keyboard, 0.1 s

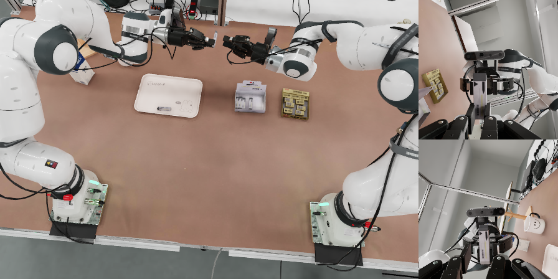R 82 782 773, -93 -4 38, 6 97 25, 33. L 23 789 770, 97 0 -24, -6 -96 -26, 16. Camera 1085, 2 91 41, 100 -2 0

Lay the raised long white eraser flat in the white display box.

L> x16
